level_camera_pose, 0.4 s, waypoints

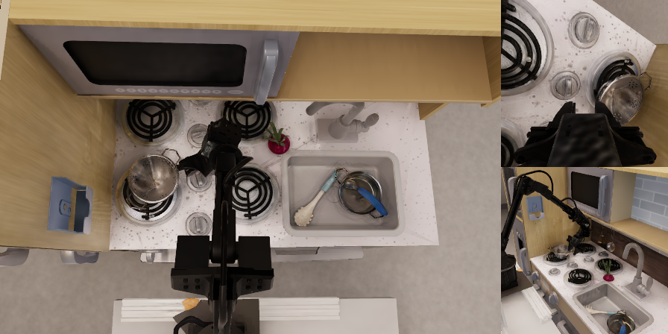R -49 768 171, -36 92 -18, -84 -40 -35, 25. Camera 917, 7 97 22, 100 -7 0
R488692293464592482416460465025

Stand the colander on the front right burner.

R483690294460590484416457466027
